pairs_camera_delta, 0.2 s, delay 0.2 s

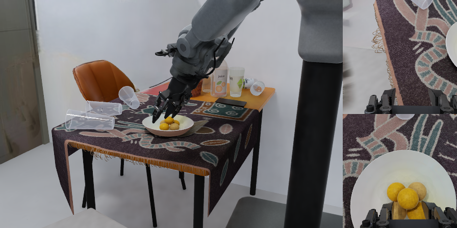R 9 -2 1349, -48 83 30, 3 -33 94, 46. L -34 13 1106, -39 70 59, 66 -24 72, 55. Camera 493, 0 -95 -31

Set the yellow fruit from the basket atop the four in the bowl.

R: position x=+53 y=-51 z=-18 rotation rx=-0.7 ry=-0.2 rz=+0.2 grip=+24 | L: position x=+0 y=+0 z=+0 rotation rx=+0.0 ry=+0.1 rz=-0.1 grip=+1
